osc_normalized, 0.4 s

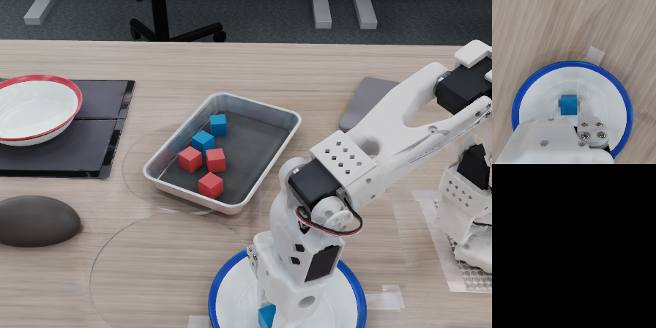R 221 115 24, 15 7 -99, 41 -91 0, 19. Camera 233 410 465, 2 -75 -66, -100 -3 0

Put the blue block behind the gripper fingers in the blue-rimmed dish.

[0.000, -0.001, 0.000, -0.004, 0.005, 0.004, 0.46]
